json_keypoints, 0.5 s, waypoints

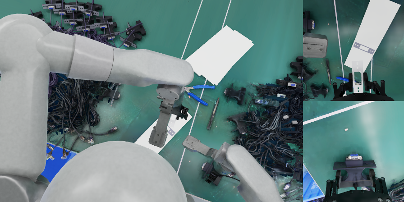R 262 -198 31, 0 1 -100, 97 -26 0, 59. L 367 -5 180, 0 -9 -100, 1 100 -9, 22. Camera 73 -26 1044, 34 12 -93, 32 -95 0
{"right": {"points": [261.5, -199.0, 151.1, 223.5, -188.2, 31.1, 299.9, -208.6, 31.1]}, "left": {"points": [367.5, 6.4, 299.5, 367.5, 15.9, 178.1, 367.0, -25.7, 182.1]}}

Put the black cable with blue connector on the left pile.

{"right": {"points": [261.1, -198.1, 139.2, 242.3, -192.7, 19.2, 280.4, -202.8, 19.3]}, "left": {"points": [367.3, 5.7, 298.9, 367.1, 9.3, 178.1, 366.8, -20.4, 180.9]}}
